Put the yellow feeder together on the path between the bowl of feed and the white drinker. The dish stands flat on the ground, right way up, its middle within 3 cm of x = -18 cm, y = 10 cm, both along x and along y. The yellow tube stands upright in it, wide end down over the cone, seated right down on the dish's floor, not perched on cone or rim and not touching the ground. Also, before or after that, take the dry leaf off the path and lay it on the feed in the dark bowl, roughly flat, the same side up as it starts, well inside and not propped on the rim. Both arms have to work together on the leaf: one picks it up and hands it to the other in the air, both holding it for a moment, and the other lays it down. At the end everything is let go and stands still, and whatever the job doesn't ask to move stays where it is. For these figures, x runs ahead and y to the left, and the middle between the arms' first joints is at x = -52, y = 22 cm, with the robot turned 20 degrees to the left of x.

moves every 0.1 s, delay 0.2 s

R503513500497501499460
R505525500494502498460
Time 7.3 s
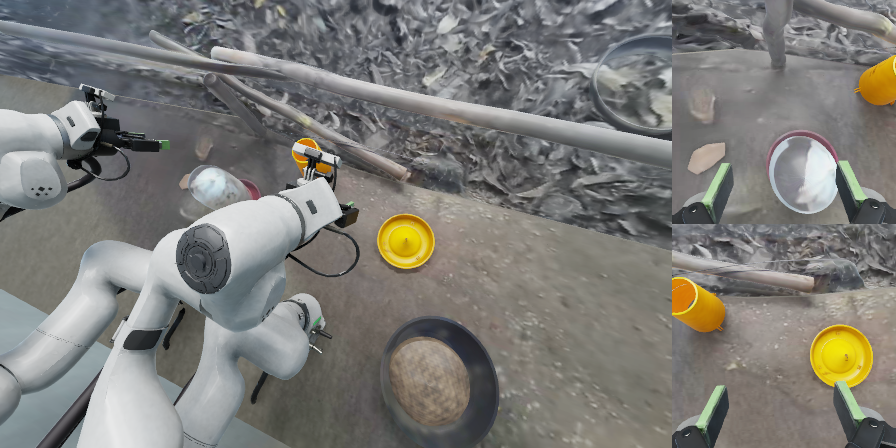C573 R469626297520587545593499462091e397586164 L342630347519587545594498466090e304586201

R511547500489504497460
R517563501485505494460
R522578502482507492464
R525586503480507492474
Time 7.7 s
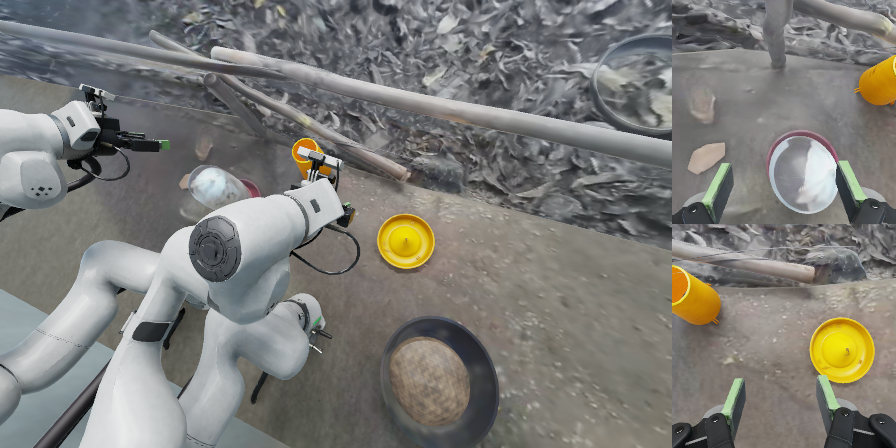C573 R469634296520590540592496462060e397584166 L342630347519587545594498466090e304586201

R526590503479507491485
R527591503478506492495
R526591504478505492500
R526592506478504492500
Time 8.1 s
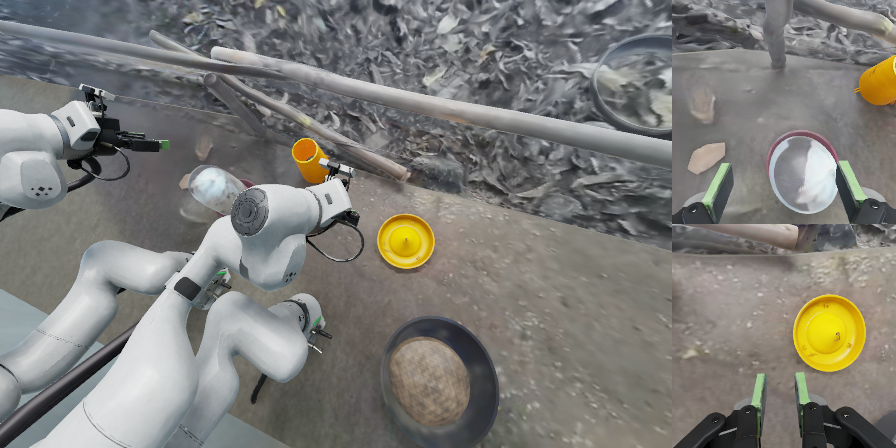C573 R474659296529594520589482459029e398572182 L342630347519587545594498466090e304586201

R523587508480503493500
R521582510482502495500
R517568513486501497500
R515557515489501498500
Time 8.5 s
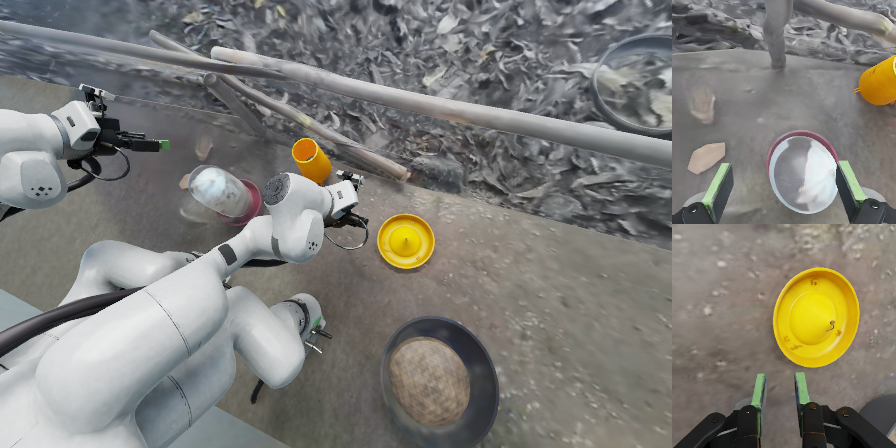C573 R480684294539592497585463462029e406561210 L342630347519587545594498466090e304586201

R512544516493501499500
R511534514495501499500
R509521510497501499500
R508510507
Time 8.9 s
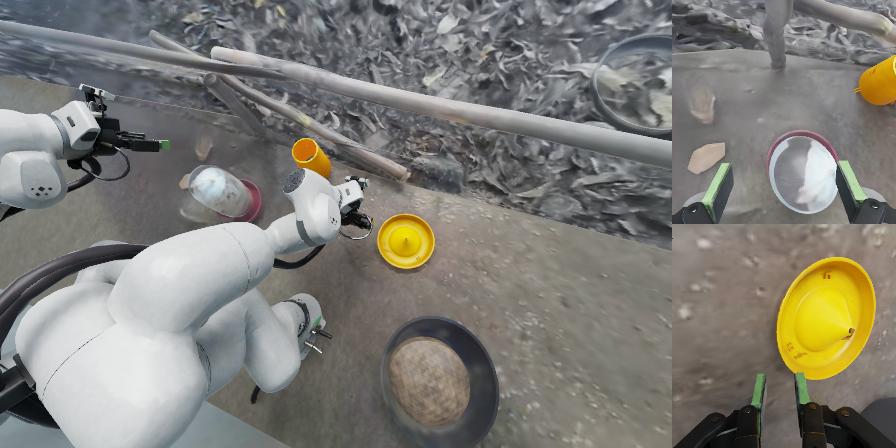C573 R483701295541590486584457467029e421559230 L342630347519587545594498466090e304586201

R507502505
R506497504500501497500
R505496503500501497500
R504497502
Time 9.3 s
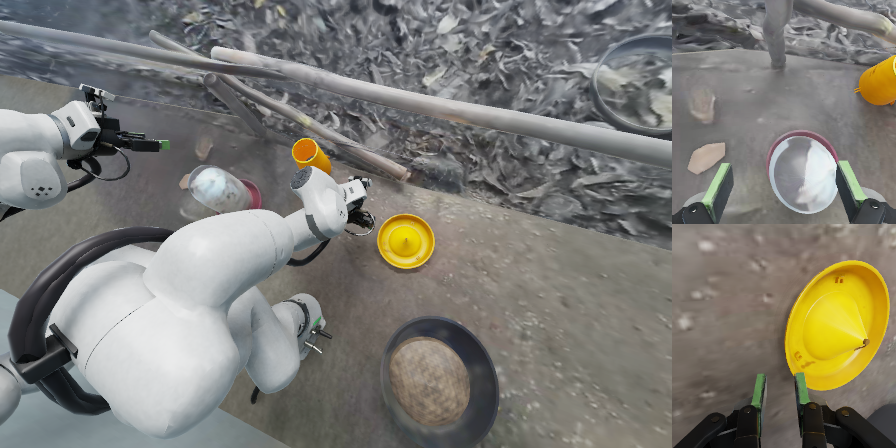C573 R484706297540590484584457468029e428560236 L342630347519587545594498466090e304586201

R503498500
hold
hold
hold
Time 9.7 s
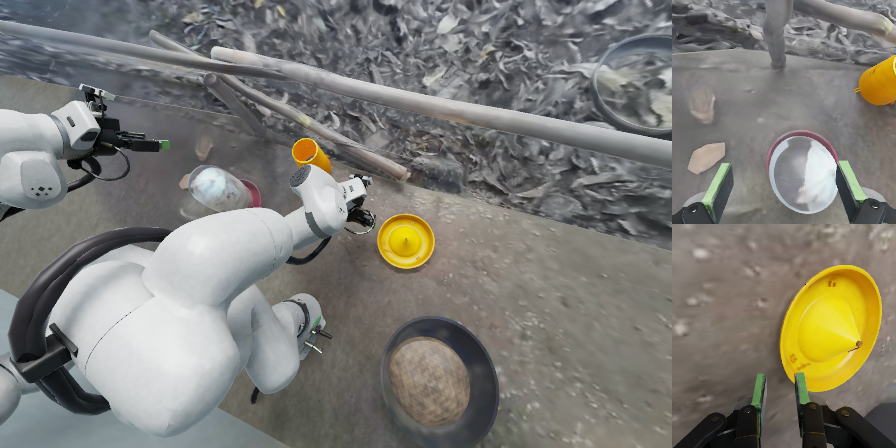C573 R485705297542589483583455467029e428560236 L342630347519587545594498466090e304586201

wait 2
R505513498
R510525496
R515537494
R516545495
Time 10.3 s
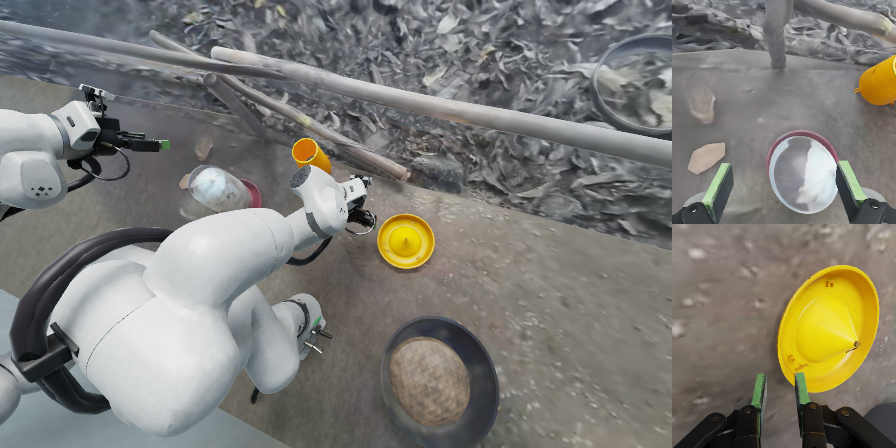C573 R486705297543589483583454467029e430560237 L342630347519587545594498466090e304586201

R515545497501501504500
R513542499501501504500
R511535501501501504500
R509529502502500503500
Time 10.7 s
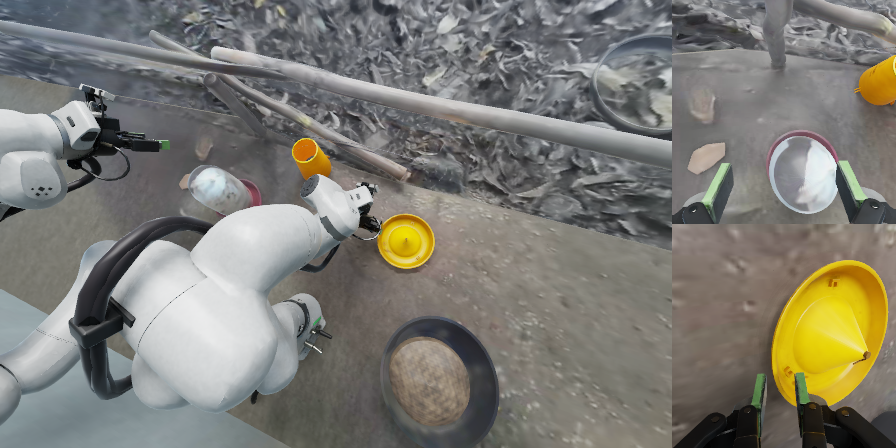C573 R491715294545588482582452468029e440563242 L342630347519587545594498466090e304586201

R505520502502500503500
R502513502502500503500
R500507502
R500504502
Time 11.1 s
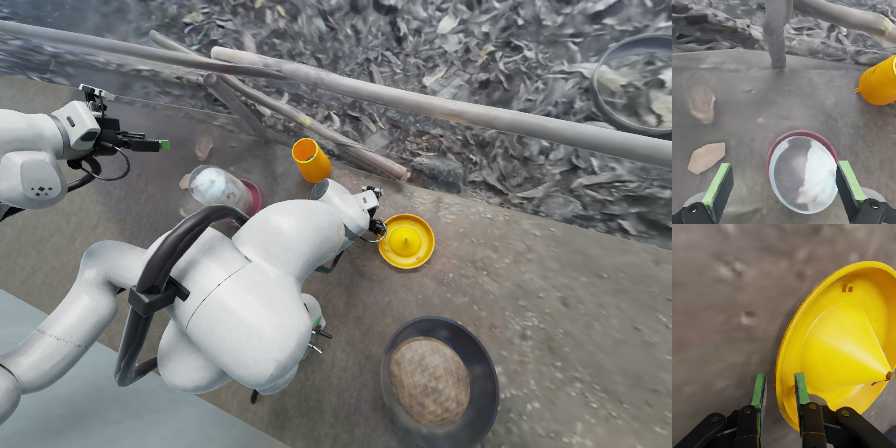C573 R494722293543588482582453468029e448567247 L342630347519587545594498466090e304586201

R499503501
R499503500
R499503500
R499502499
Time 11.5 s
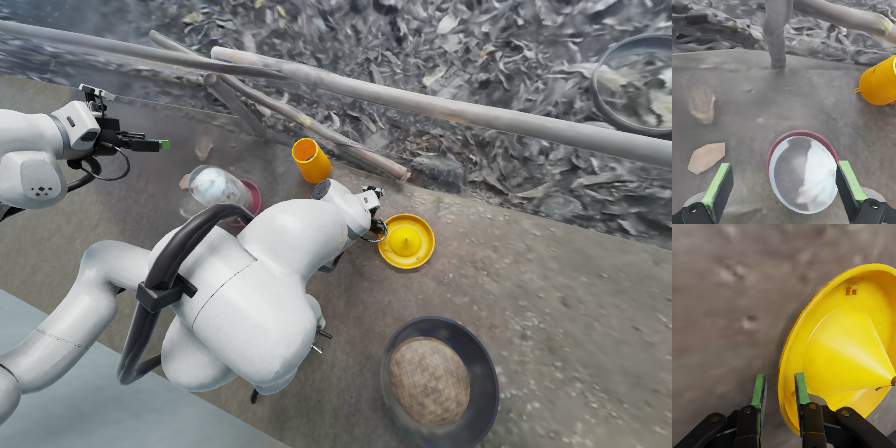C573 R494723294543589483583454467029e449568247 L342630347519587545594498466090e304586201

R498501500
hold
hold
hold
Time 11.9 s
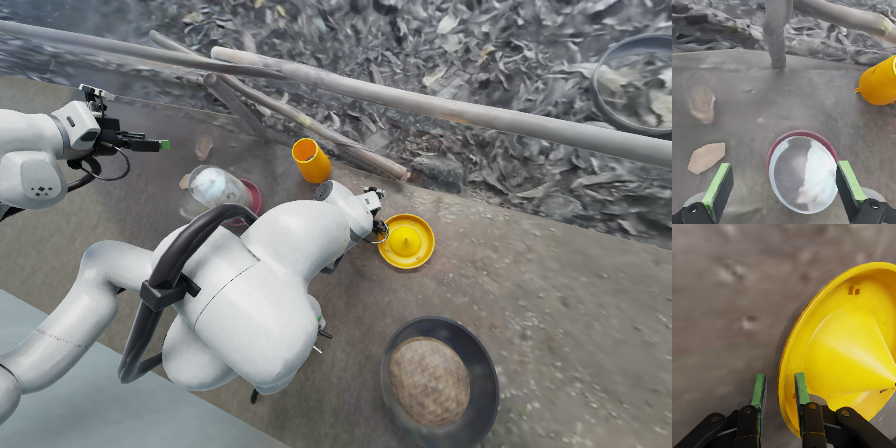C573 R494724294541590483583456466029e450568247 L342630347519587545594498466090e304586201

hold
R500499499499500499471
R501499498499500499471
R501499498499500499475
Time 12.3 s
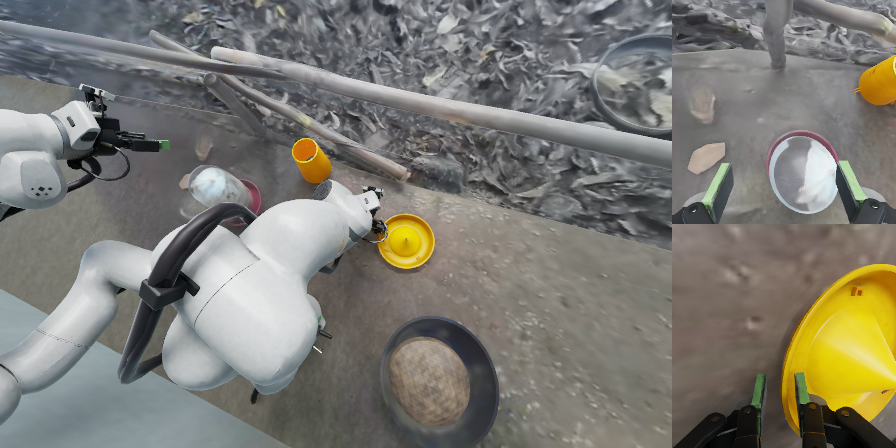C573 R494724294541590484583455467027e450568247 L342630347519587545594498466090e304586201

R501499498499500499486
hold
hold
hold
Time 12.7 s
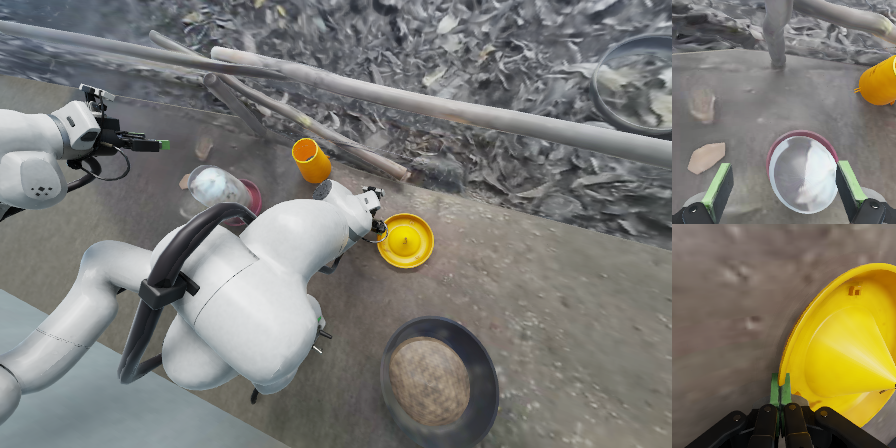C573 R494724294542589483583455467003e450568247 L342630347519587545594498466090e304586201

hold
hold
hold
hold
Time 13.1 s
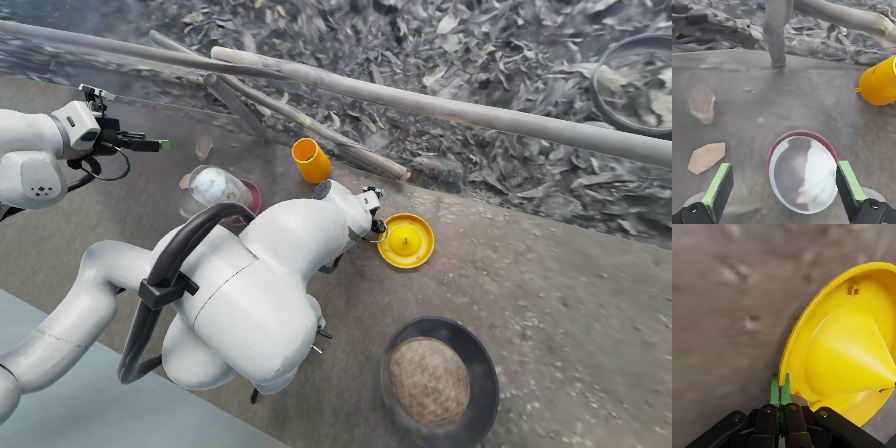C573 R494724294542589483583455468003e449568247 L342630347519587545594498466090e304586201

R497486500
R494473500
R490458500
R488446500
R489448499
R490454496
R493469494
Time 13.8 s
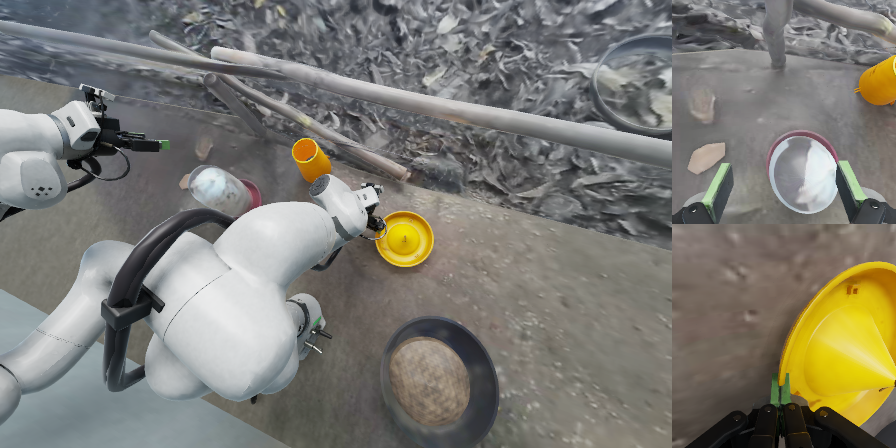C573 R492716295541590483583456467003e442564243 L342630347519587545594498466090e304586201

R494481494
R496490495
R497494497
R497495498
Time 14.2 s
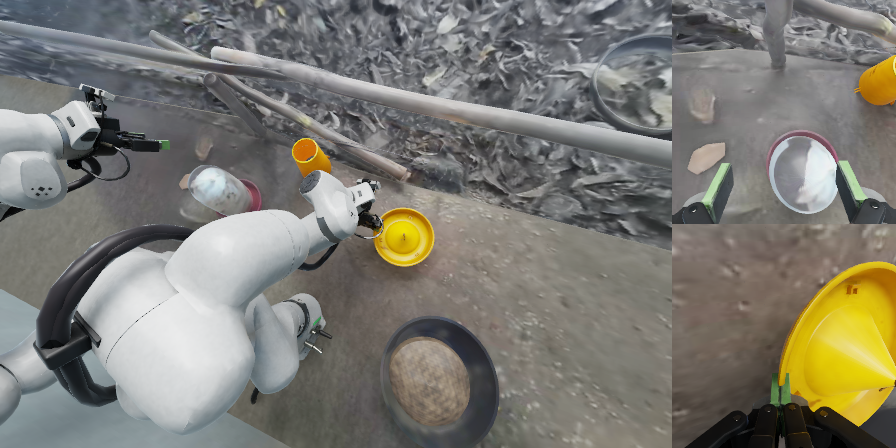C573 R491708294543589484583454468003e433561238 L342630347519587545594498466090e304586201

R498495499
R498495500
R499496500
R500497499
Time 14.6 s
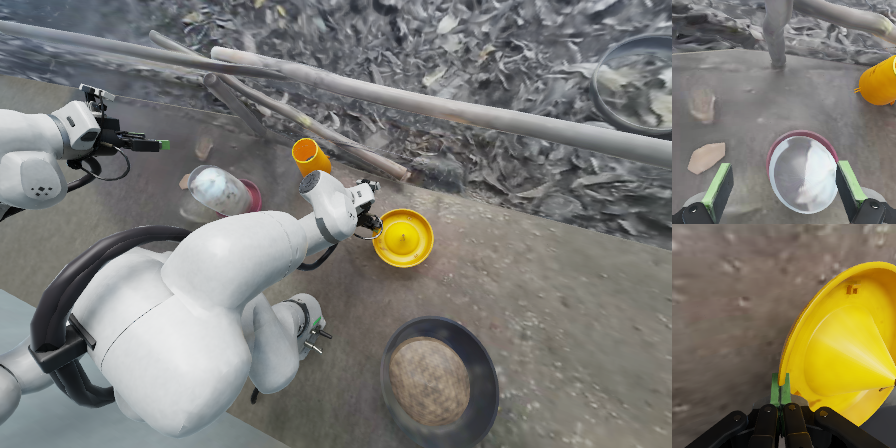C573 R490707294542589483583455468003e432560237 L342630347519587545594498466090e304586201

hold
hold
hold
hold
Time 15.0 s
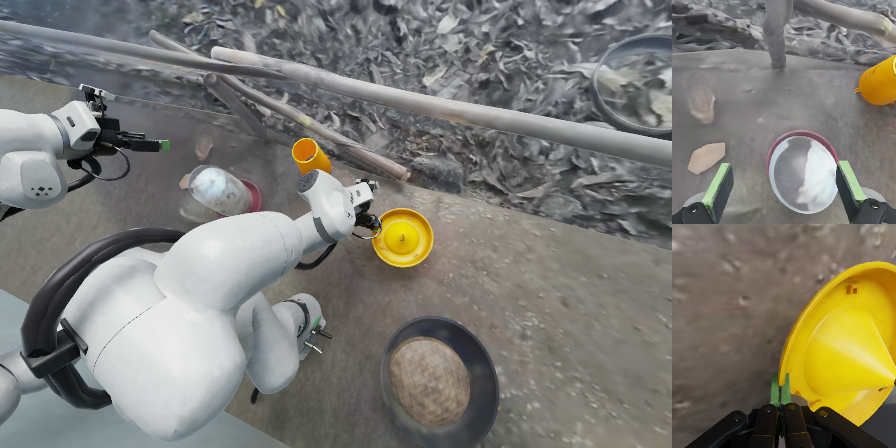C573 R490706294542589483583454468003e431560236 L342630347519587545594498466090e304586201

hold
hold
hold
R500501502
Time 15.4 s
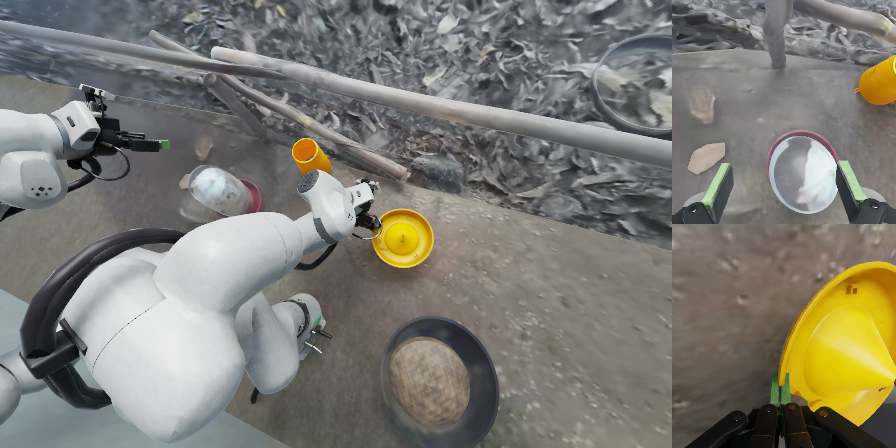C573 R490706293542589483583454467003e431560236 L342630347519587545594498466090e304586201

R500501502
R486502503501502501497
R473504504501505501497
R449505505501509500497
R431506506500513499497
R416505506500515497497
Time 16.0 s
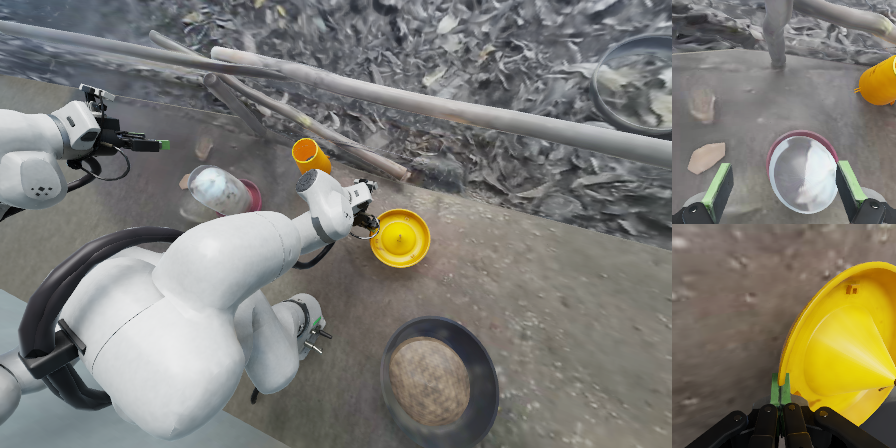C573 R486707294540590482583456465003e430560237 L342630347519587545594498466090e304586201

R410504506500517496497
R413503505501517496497
R419502505501517496497
R433502505501515497497
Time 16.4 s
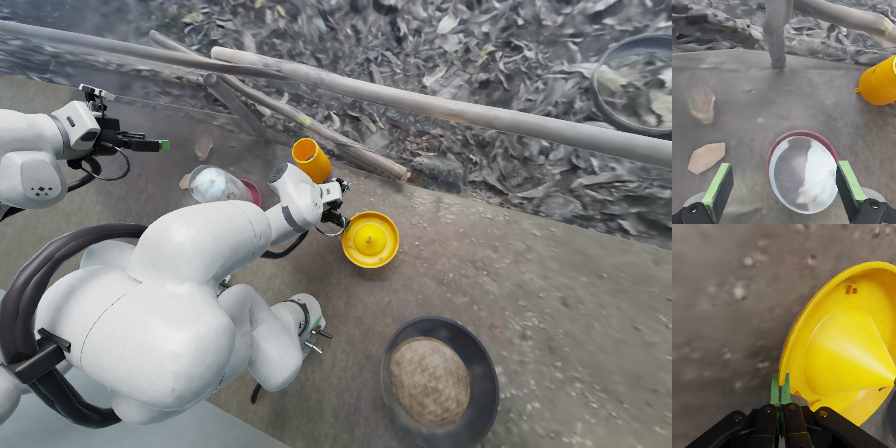C573 R461710296537590476578456455003e425560238 L342630347519587545594498466090e304586201

R445502506501513497497
R459503507500511498497
R468504506500509499497
R479505505500507500497
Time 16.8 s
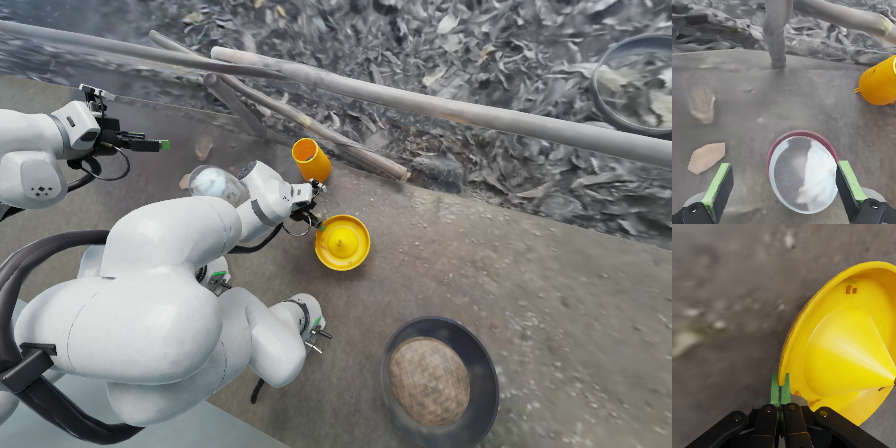C573 R441710297536589472570454445003e420560239 L342630347519587545594498466090e304586201

R487504504499505500497
R493503504499504499497
R495502504499503499497
R495502504
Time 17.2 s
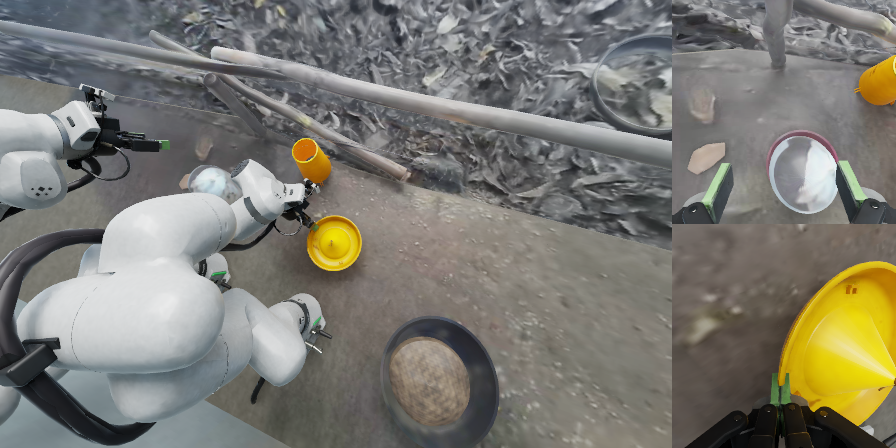C573 R436711297535589471568454443003e420560241 L342630347519587545594498466090e304586201

R495502504
R496502504
R497502503
R500501502
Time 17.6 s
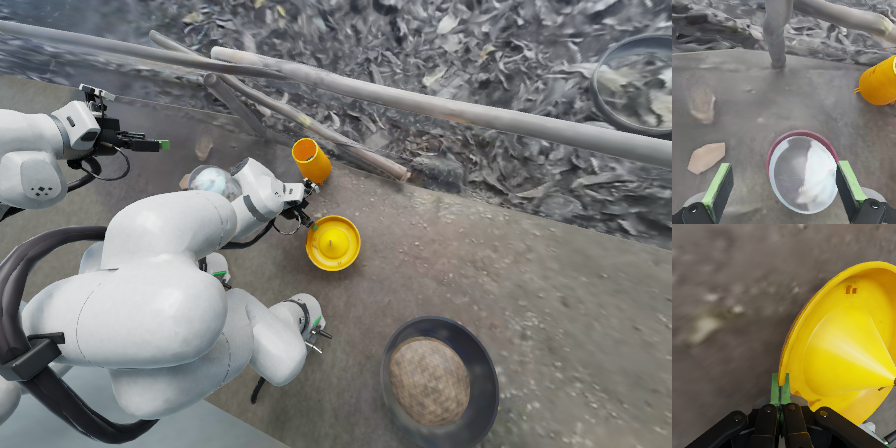C573 R435711297535589470567454442003e421561242 L342630347519587545594498466090e304586201

R502501501
R503500500
R504500500
R503499500
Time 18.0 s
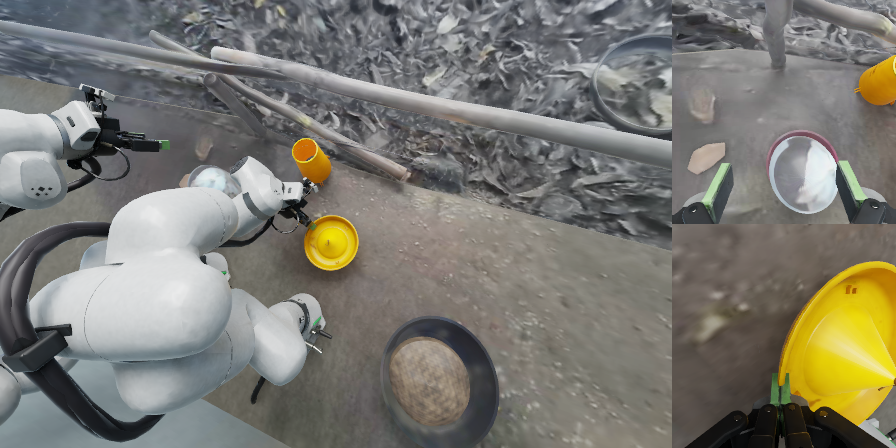C573 R433711298535589469566453441003e421561243 L342630347519587545594498466090e304586201

R502499500
hold
hold
hold
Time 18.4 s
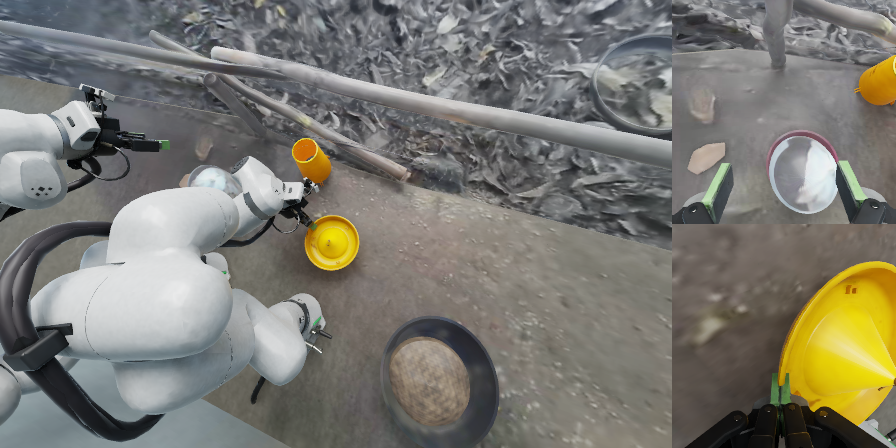C573 R434711298535588469566453441003e422561243 L342630347519587545594498466090e304586201

hold
R501510499
R501521499
R499527499
R496531499
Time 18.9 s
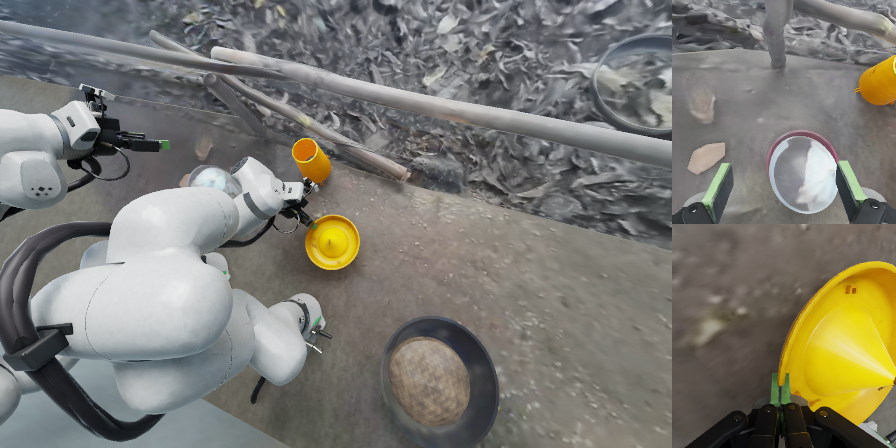C573 R435711298537588470566452442003e422562244 L342630347519587545594498466090e304586201

R494529500500501503497
R494525503501501503497
R494521504501501503497
R494518505
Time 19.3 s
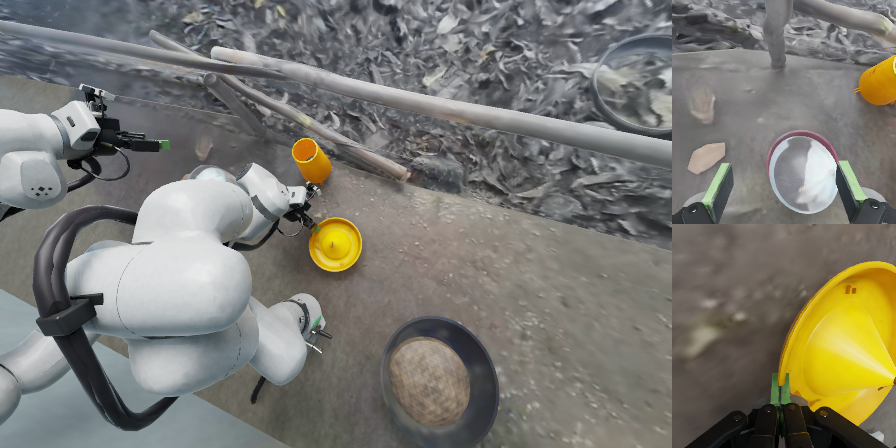C573 R436718297538587469565451442003e427564250 L342630347519587545594498466090e304586201

R494514505
R494510505
R494507504
R495505504
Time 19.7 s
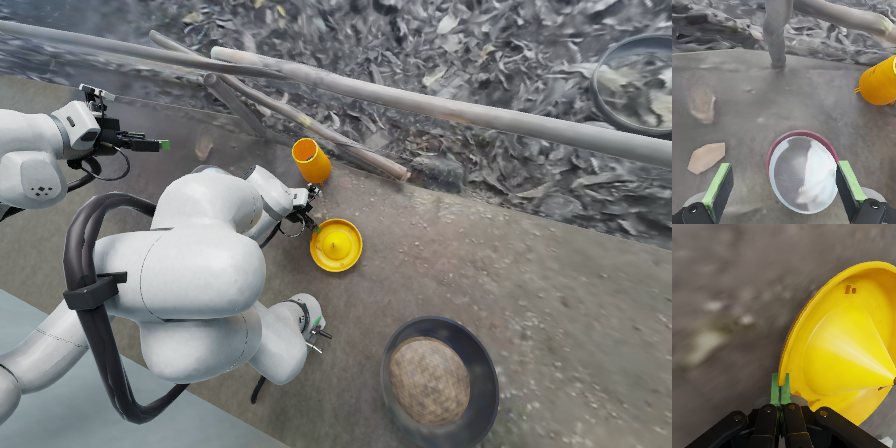C573 R436722297537587469566452442003e430566254 L342630347519587545594498466090e304586201

R496504503
R497503503
R498502501
R499502501
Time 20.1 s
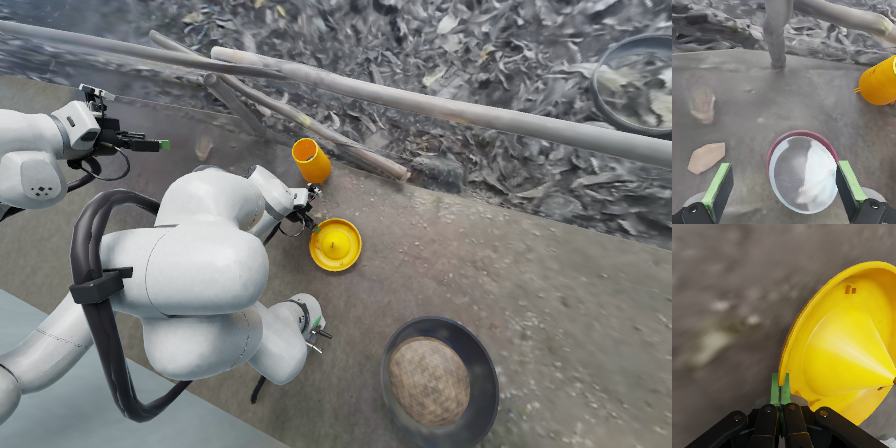C573 R435723298536588469566453442003e430566255 L342630347519587545594498466090e304586201

hold
hold
hold
hold
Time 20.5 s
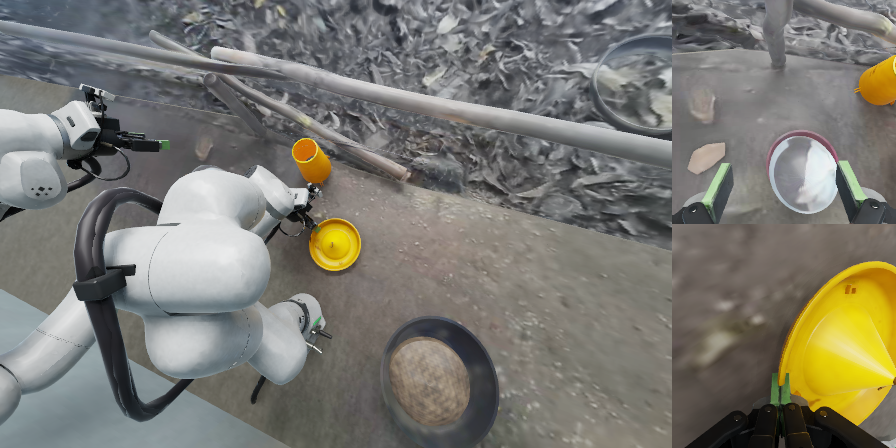C573 R434723298535589470566453441003e431566256 L342630347519587545594498466090e304586201

hold
R500499500500500500531
R500499500500500500531
R500499500500500500531
R500499500500500500525
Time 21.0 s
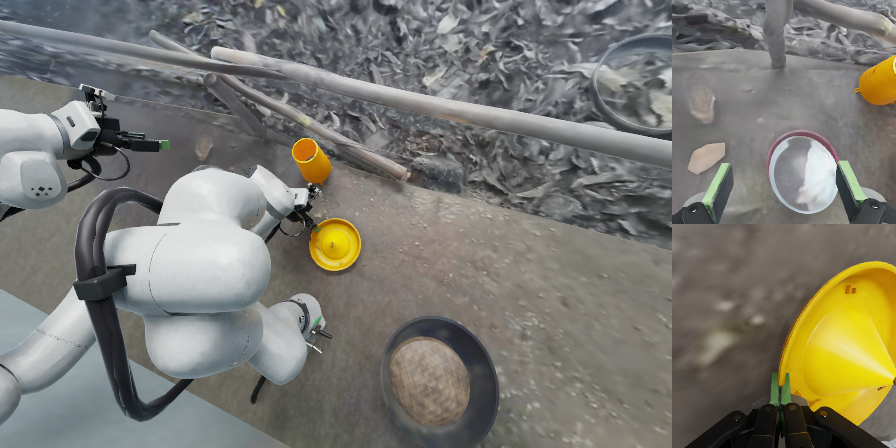C573 R434724298535589470566454441006e431567256 L342630347519587545594498466090e304586201

R495487503500500500515 L495506501498502501500
R491476507500500500505 L490513503497505501500
R489455509500490503500 L482525506494509503500
R490436508500479505500 L475534508492511504500
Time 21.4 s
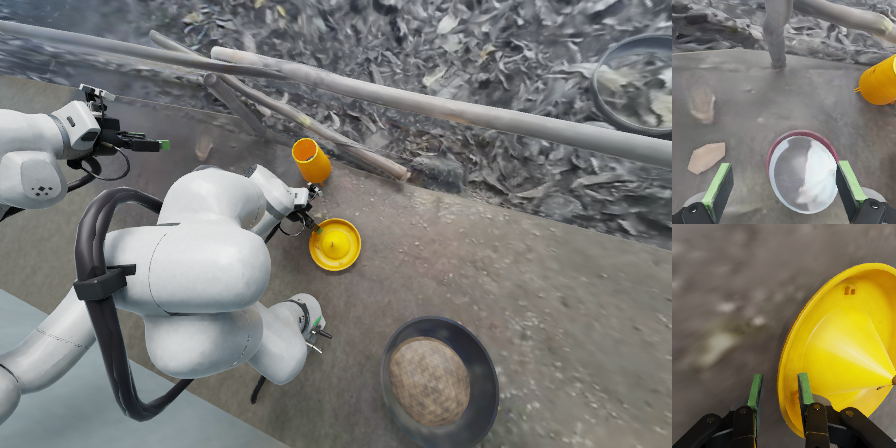C573 R434723299535589470566454441034e430566254 L341630347519587545594498465090e304585202

R496423504500467507500 L468544510490514506500
R503417497501460508500 L465550512489517507500
R507417492500455508500 L463553514489519508500
R507419489500453509500 L462554516489520509500
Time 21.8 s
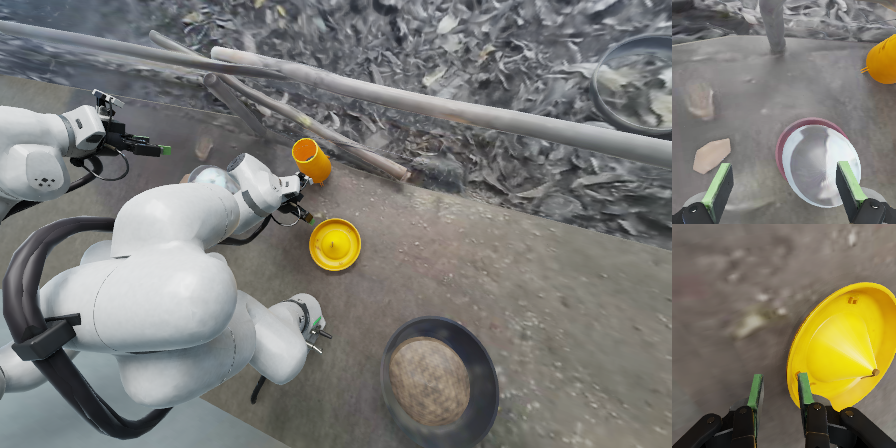C573 R429710305531592476580461455034e421562242 L334640349520591536590497456090e303581207

R506424493498453511500 L463552519489520509500
R503430496496453512500 L462551522489520510500
R500441504493454512500 L462552524490521511500
R497450510491455512500 L460553524490521512500
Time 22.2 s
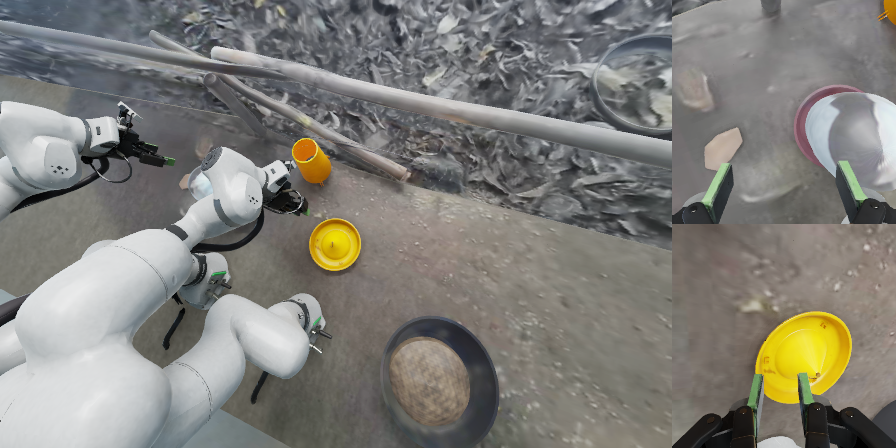C573 R431687307530595489595469496034e408559215 L322657350519596521580497440090e302572219

R494460522489455512500 L461555524491521513500
R492468531487456512500 L461556523491521514500
R492478544485456510500 L462558522492521514500
R491487553483456509500 L463559521492521515500
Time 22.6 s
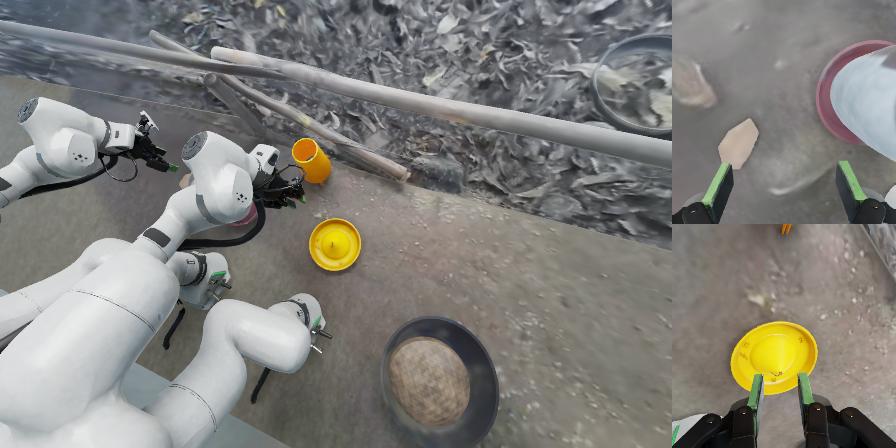C573 R432671311526597496589478541034e410561205 L311673354513599509567498426090e303564237

R492497562482456507500 L466558520493520515500
R495504567481456505500 L468556519494520515500
R497510566482458503500 L472550518495518513500
R497514563483461501500 L475545516495516512500
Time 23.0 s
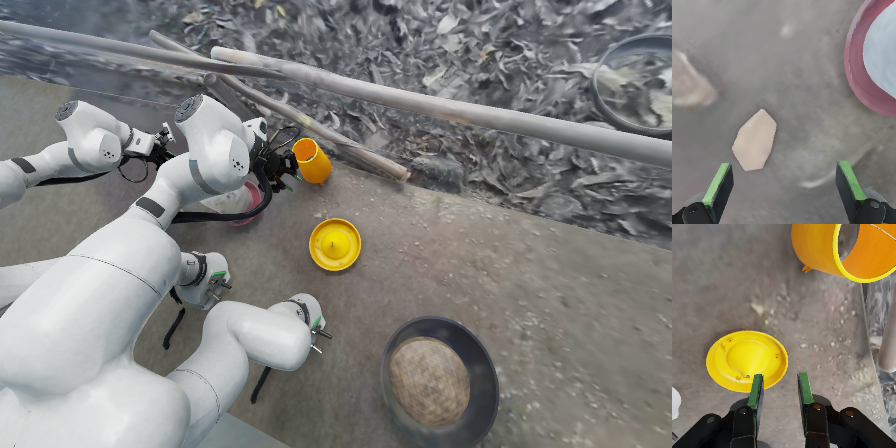C573 R430665325522597494563490577034e415559216 L302690357502600500552499415090e309560258

R497516553485466500500 L479537514496513510500
R497517544487471499500 L484531513497511509500
R497513532490478500500 L489523512498509506500
R497510523492483500500 L492516511499507504500
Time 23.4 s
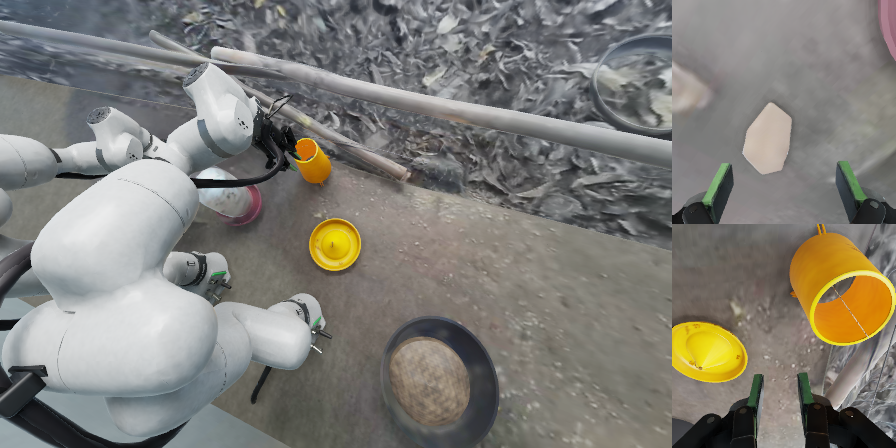C573 R430669342525596490531502595034e419560237 L295704359491599495539499408090e317560276

R497504513494489500500 L496509510500505502500
R497500506496493500500 L498503509
R497498502497495500500 L501500507
R497497500497496500500 L502499507
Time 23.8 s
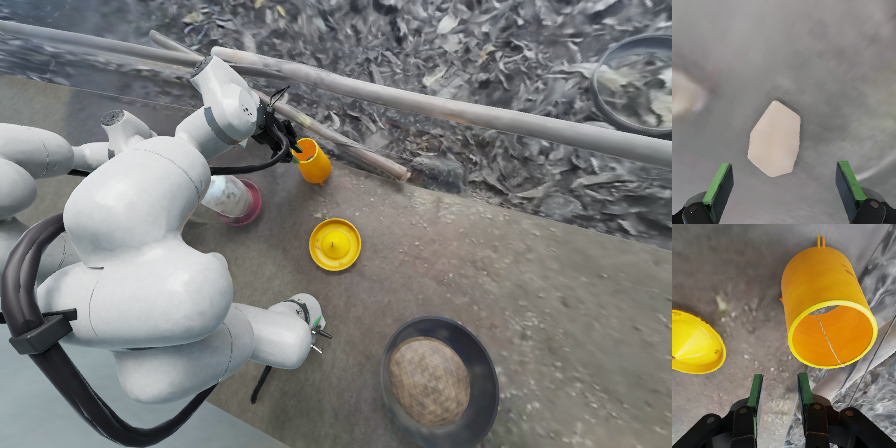C573 R430673349528595488517508598034e421562246 L293709360486599494533499406090e321562284

R497497499497497500500 L503499506
R497498498497497501500 L503499506
R497499499 L502499505
R498500500 L501500503
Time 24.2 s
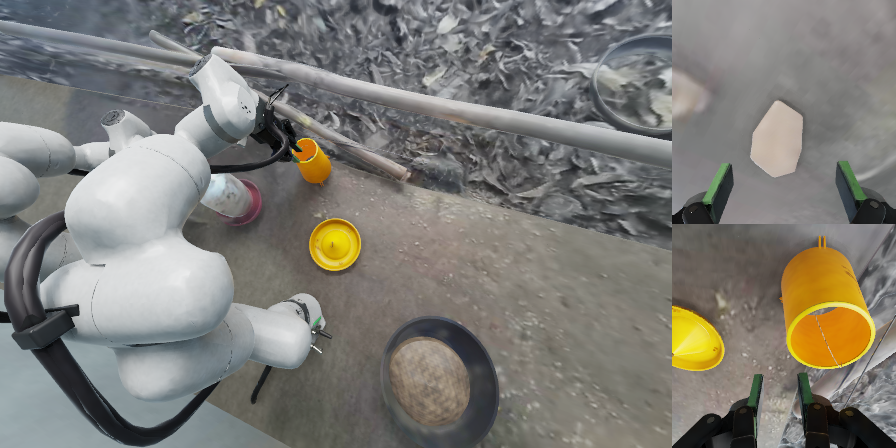C573 R430672350528595487514509599034e421562247 L292709361486599495533500405090e321562285

hold
hold
hold
hold
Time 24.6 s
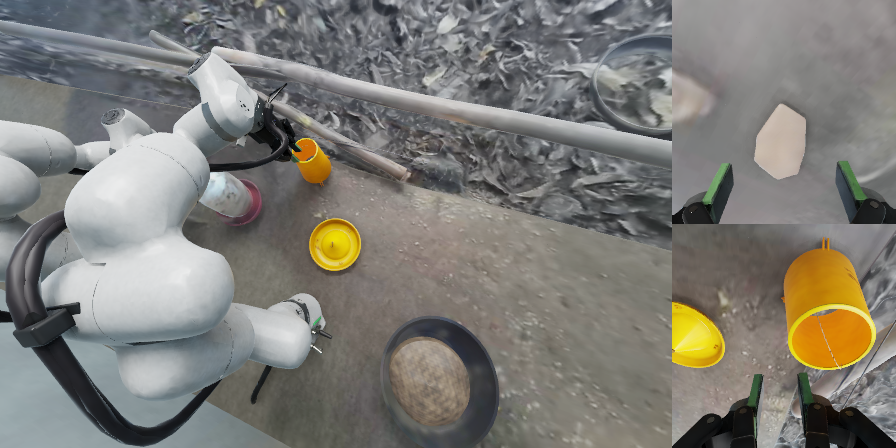C573 R429672350529595487512510599034e421563248 L293709362486599495532500405090e322562285

hold
R500513499 L498512501
R500526500 L496524501
R500538500 L493534501
R500545501 L492541500
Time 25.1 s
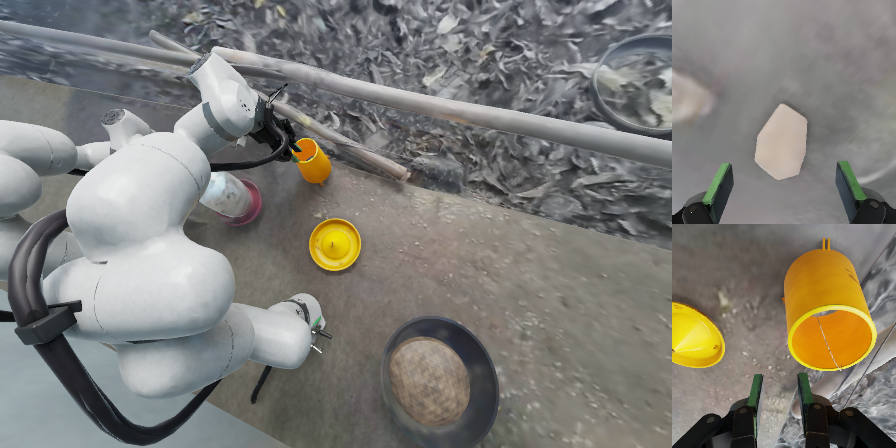C573 R429673350528595486512511599034e421563249 L293710362487599496532500405090e323563287

R501544501 L491540499
R502539502503502498500 L491538499
R503532502504502498500 L492531500
R503526502504501498500 L494526501
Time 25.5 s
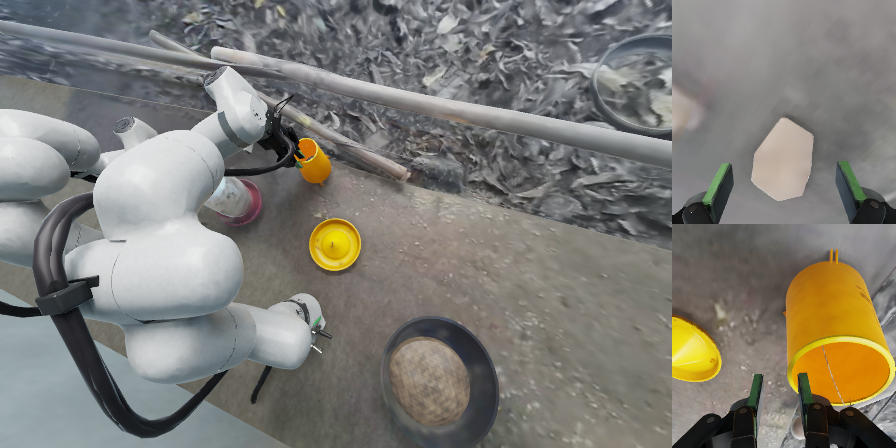C573 R429684349526595484512514598034e422565254 L291720362486599496532501405090e327567296

R504517501504501498500 L497516501
R504509500503501497500 L499509501
R504504500503501497500 L500504501
R504502500504501497500
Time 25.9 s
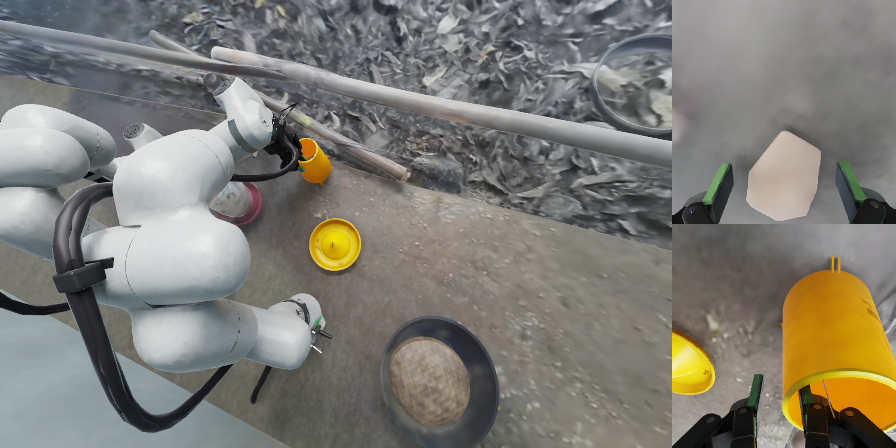C573 R428692350526595484512514598034e423567258 L289727362485599495532500405090e329571304

R504502501504501497500
R504502501504501497500
R503501499503501498500
R502500498
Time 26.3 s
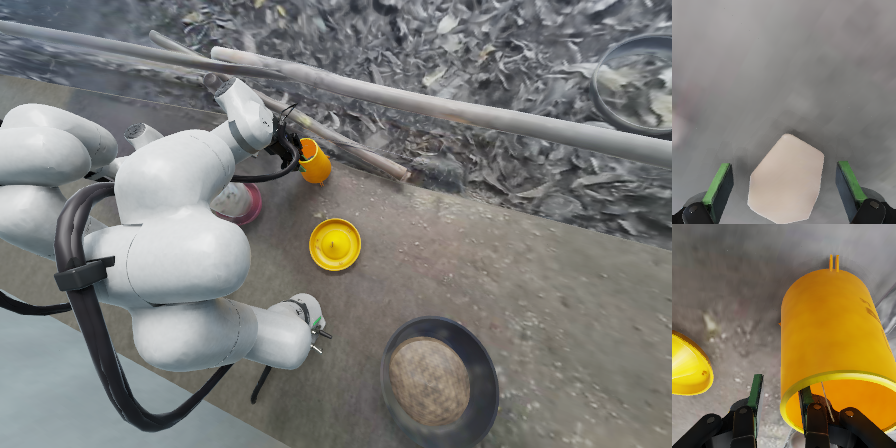C573 R429692350527595485512512598034e423567258 L289728362485599495532500405090e328572305

R502499498
R501497498 L502499500
R500497498
R499497499
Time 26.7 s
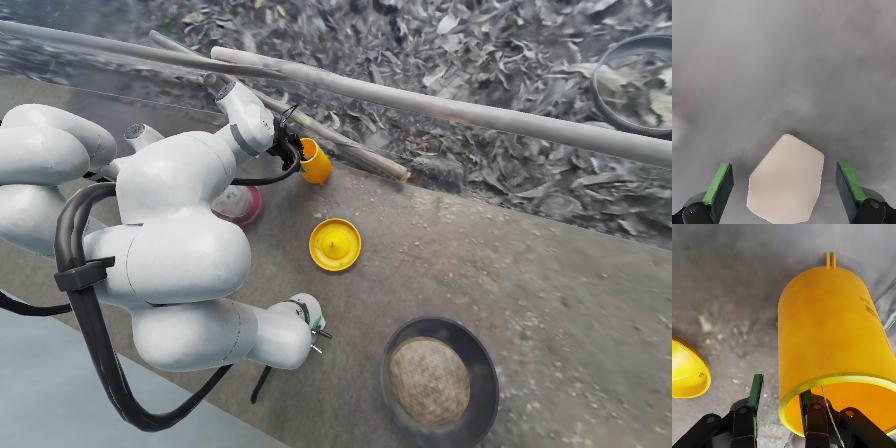C573 R429693350528595486513510599034e423567258 L289728362486599495532500405090e328572305

R499498499
hold
hold
hold
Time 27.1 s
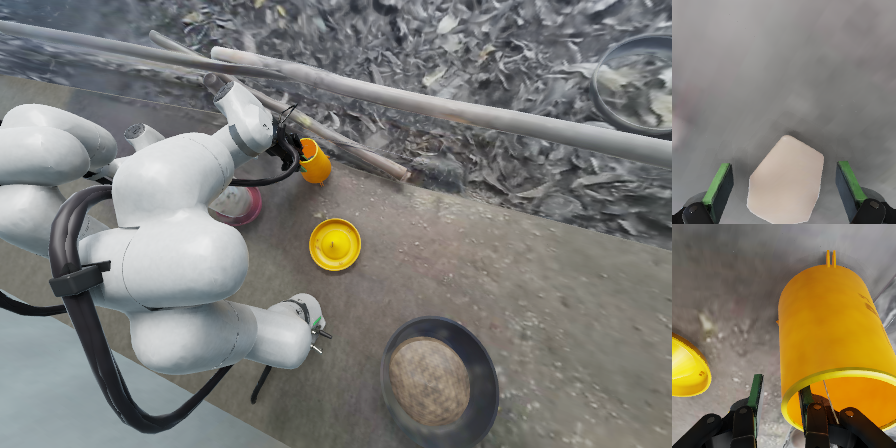C573 R429692350528595487513510599034e423566257 L289728362486599495532500405090e328572305

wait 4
R500501501499500500466 L500500498500499500460
R500501501499500500466 L500500498500499500460
R500501501499500500470 L500500498500499500460
R500501501499500500481 L500500498500499500460
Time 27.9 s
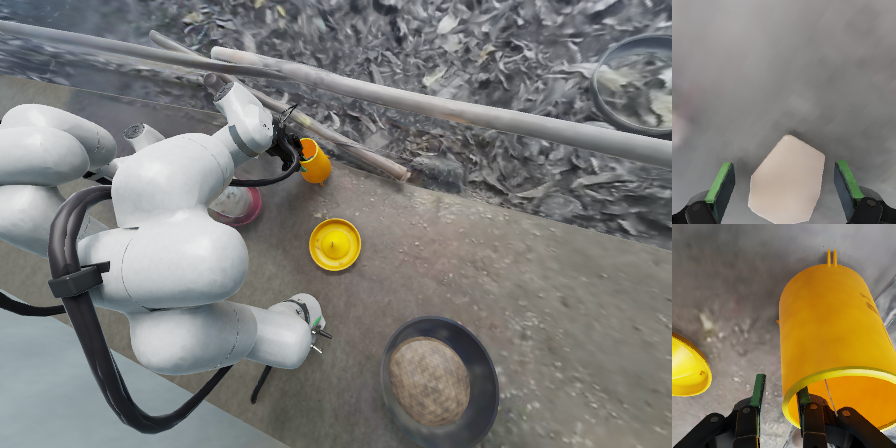C573 R429692350528595487513510599025e423566257 L290728362486599495532500405082e328572305

R500501501499500500492 L500500498500499500460
L500500498500499500460
L500500499500499500460
L500499499500499500460
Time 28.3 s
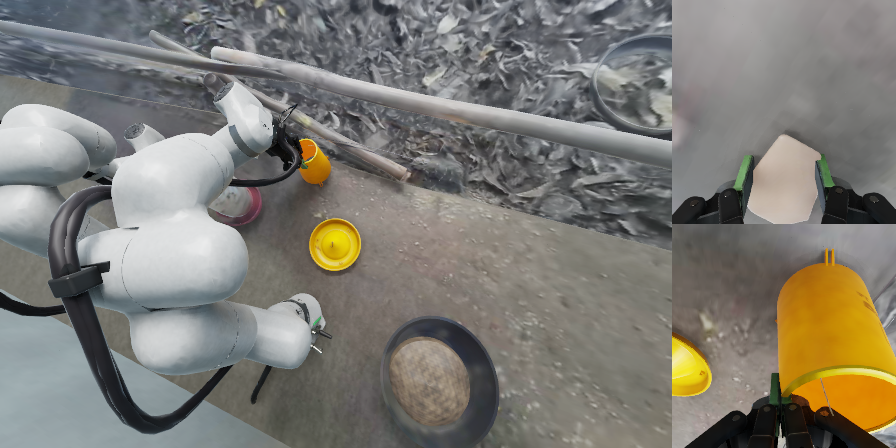C573 R429692350528595487513510599004e423566257 L290728362486599495532500405057e328572305

hold
hold
hold
hold
